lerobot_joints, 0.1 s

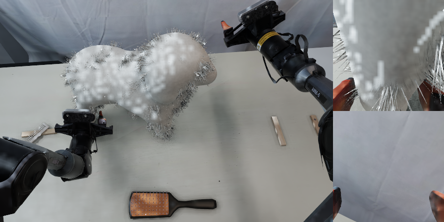R joints -7 107 -77 -43 -23 20, 564 -310 294, 98 14 -14, 18 -92 34, 95. L joints -19 126 -44 -30 -56 15, 454 170 43, 94 -1 -35, -7 -98 -16, 68. Camera 1 0 701, 55 -11 -83, -14 -99 3
{"right_j1.pos": -7.0, "right_j2.pos": 106.9, "right_j3.pos": -76.5, "right_j4.pos": -43.3, "right_j5.pos": -22.8, "right_j6.pos": 20.1, "right_grip.pos": 95, "left_j1.pos": -19.4, "left_j2.pos": 126.1, "left_j3.pos": -44.1, "left_j4.pos": -29.6, "left_j5.pos": -56.3, "left_j6.pos": 15.2, "left_grip.pos": 68}

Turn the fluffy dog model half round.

{"right_j1.pos": -7.0, "right_j2.pos": 106.9, "right_j3.pos": -76.5, "right_j4.pos": -43.3, "right_j5.pos": -22.8, "right_j6.pos": 20.1, "right_grip.pos": 95, "left_j1.pos": -27.4, "left_j2.pos": 125.8, "left_j3.pos": -43.7, "left_j4.pos": -50.3, "left_j5.pos": -58.8, "left_j6.pos": 18.9, "left_grip.pos": 28}
